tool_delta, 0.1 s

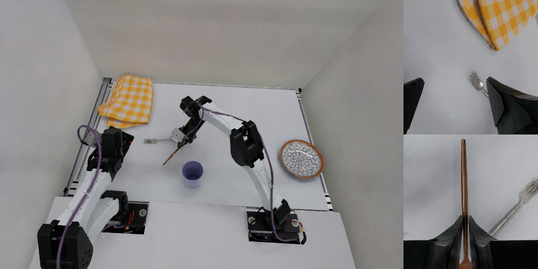R -84 843 465, -58 66 -48, -76 -22 61, 7. L -327 802 451, -35 58 73, 50 -54 67, 86. Camera 914, 2 85 53, 100 -2 0

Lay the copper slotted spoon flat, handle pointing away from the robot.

R500500500500500500493 L492508501490496512460
